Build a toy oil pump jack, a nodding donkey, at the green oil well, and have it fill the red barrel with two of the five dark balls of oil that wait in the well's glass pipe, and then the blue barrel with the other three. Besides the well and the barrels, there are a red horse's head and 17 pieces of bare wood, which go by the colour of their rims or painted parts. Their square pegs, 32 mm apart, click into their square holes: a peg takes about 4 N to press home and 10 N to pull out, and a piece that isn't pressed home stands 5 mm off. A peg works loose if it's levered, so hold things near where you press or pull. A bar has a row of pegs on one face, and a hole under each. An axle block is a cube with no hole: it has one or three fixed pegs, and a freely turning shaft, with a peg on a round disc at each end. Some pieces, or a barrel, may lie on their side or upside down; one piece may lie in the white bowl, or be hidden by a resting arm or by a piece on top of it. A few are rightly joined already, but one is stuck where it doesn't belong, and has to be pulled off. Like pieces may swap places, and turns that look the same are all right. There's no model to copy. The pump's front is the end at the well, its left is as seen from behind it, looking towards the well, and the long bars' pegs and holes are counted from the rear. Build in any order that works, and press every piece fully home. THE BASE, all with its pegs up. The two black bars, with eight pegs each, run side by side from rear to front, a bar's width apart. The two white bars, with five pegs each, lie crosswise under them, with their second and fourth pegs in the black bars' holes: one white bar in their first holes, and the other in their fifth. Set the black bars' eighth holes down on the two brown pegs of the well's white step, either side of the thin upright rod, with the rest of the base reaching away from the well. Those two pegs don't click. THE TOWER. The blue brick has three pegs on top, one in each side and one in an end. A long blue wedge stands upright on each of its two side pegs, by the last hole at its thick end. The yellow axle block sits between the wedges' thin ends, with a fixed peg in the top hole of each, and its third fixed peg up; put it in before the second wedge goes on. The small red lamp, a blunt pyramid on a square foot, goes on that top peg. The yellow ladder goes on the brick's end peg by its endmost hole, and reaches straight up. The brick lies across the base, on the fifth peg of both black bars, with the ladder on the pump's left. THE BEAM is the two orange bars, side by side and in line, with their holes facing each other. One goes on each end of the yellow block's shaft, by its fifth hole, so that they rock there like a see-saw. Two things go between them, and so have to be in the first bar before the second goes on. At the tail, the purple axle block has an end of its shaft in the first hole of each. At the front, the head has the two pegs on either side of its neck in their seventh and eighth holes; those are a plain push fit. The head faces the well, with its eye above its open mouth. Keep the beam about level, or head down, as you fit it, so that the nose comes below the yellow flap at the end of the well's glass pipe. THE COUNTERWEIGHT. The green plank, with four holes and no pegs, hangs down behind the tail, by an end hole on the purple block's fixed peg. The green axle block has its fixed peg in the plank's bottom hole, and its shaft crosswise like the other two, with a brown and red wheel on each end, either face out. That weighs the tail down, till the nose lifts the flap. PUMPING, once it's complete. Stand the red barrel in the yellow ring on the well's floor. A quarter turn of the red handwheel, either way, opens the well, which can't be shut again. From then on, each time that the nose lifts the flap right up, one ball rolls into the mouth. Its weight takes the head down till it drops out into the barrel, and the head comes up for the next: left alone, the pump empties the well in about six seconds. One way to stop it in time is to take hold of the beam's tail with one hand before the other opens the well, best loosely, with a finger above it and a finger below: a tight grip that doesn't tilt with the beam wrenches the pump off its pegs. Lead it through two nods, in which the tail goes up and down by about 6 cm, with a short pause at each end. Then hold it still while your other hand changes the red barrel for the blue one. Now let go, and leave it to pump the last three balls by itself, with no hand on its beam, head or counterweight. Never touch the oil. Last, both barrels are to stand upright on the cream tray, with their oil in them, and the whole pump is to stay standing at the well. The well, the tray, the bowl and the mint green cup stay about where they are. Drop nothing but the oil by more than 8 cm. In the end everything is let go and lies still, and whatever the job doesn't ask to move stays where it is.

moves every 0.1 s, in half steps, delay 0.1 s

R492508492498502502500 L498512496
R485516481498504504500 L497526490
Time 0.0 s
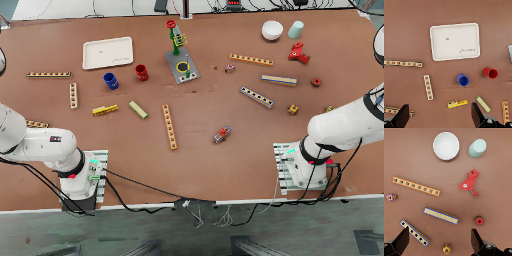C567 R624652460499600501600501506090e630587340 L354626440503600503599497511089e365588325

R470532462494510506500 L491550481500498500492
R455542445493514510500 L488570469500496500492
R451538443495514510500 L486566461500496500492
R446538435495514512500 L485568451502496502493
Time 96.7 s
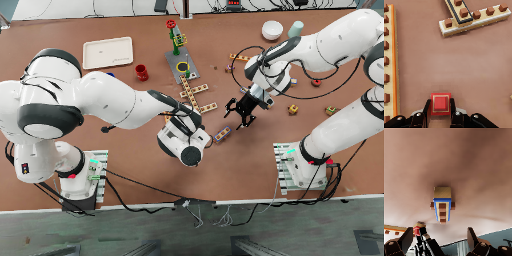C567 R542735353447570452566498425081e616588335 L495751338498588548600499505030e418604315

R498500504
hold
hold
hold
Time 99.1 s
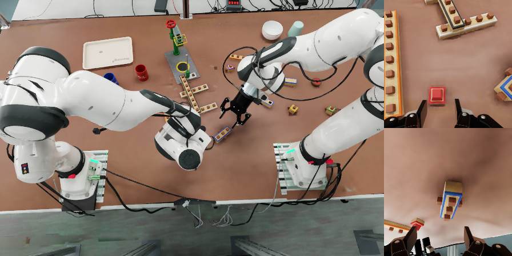C567 R536733353455575451576503436068e614588335 L496741334502588548600496504044e412599312

R431482486510476495493 L426434534494500508500
R439488486508478494494 L422440539492500508500
R439490488508476492494 L417442541490500505500
R447492489504484494500 L436454528490500503500
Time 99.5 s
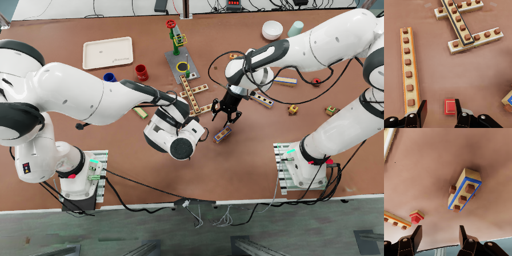C567 R527730352465579450586505449058e612588335 L488732340500588547600498505044e401593310

R441496487504482494500 L436452530490500501500
R439500486506480494500 L434450532490502501500
R433502484506476494500 L430444540490502501500
R441502485504484496500 L440452531492502502500
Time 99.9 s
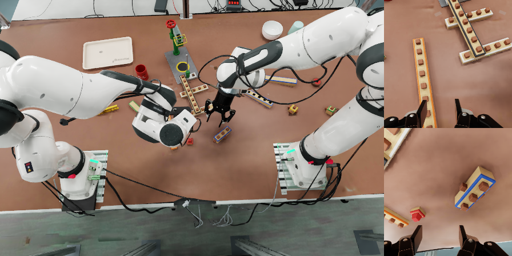C567 R521729351473582450591505460058e609590338 L480726346499589545600499505044e392589309

R439508484502482496500 L438448534492500502500
R439516484504480494500 L436446534490502499500
R433520484504476494500 L432444540490502499500
R439516484502484496500 L444454531490502499500
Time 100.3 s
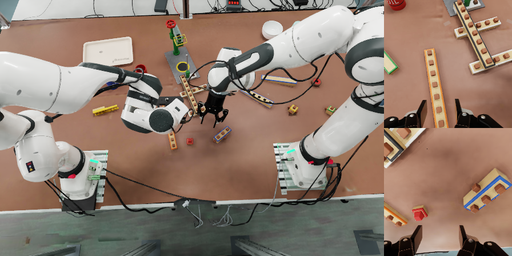C567 R515731350481584450596505471058e604593342 L473720352498590543600499505044e383587306

R437518482500482496500 L440450533490502499500
R437520484502480494500 L440448533490502499500
R433520484502476494500 L434444538490502499500
R443512483500482494500 L444454529492502500500
